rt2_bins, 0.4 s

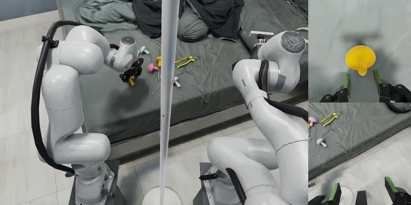R 351 -365 396, 47 0 -88, 0 -100 0, 87. L 569 177 43, 7 5 -100, 54 -84 -1, 49. Camera -313 -7 1138, 55 3 -83, 4 -100 -1

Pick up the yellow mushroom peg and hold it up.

0 128 128 128 128 128 128 1 129 128 117 128 128 128 111
